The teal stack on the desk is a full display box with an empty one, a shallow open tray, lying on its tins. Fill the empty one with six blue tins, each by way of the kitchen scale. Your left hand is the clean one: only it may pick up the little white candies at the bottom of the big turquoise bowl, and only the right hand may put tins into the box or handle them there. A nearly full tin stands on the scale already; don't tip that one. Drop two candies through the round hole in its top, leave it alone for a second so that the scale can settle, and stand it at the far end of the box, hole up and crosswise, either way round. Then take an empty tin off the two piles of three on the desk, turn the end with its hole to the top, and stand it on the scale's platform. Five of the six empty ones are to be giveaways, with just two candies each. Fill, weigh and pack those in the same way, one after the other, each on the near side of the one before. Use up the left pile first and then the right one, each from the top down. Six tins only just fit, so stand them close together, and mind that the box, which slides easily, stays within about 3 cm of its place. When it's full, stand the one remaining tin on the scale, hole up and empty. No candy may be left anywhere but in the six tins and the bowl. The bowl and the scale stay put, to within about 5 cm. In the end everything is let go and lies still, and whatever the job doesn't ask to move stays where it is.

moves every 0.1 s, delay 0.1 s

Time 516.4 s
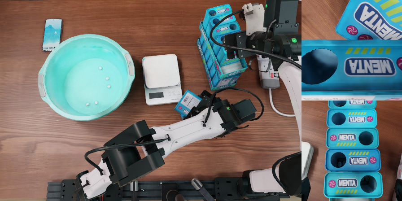C573 R564665354484580558596499528088 L532701313476583551452536420079

L491469520517476482490
L490469520517476482490
L489470519517477482490
L489470520516477482490
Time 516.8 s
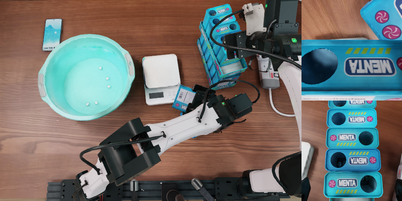C573 R564665354484580558596499528088 L529699317476580555473549417079

L489470519516477482490
L489470519517477482490
L488470519517477482490
L488471519517477482490
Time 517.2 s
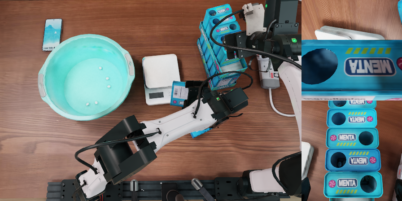C573 R564665354484580558596499528088 L526697322474577558497560420079

L488471520518477482490
L488471519518478481490
L487471519518478481490
L486470519518478482490
